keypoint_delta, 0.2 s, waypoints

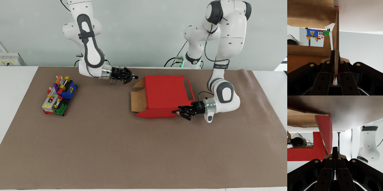R -13 798 741, 95 30 8, -8 -1 100, 0. L 209 813 503, -98 20 -8, 9 8 -99, 4. Camera 891, 3 80 60, 100 -4 0

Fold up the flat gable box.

R497506512498503502499503493 L498502504500501500500503492
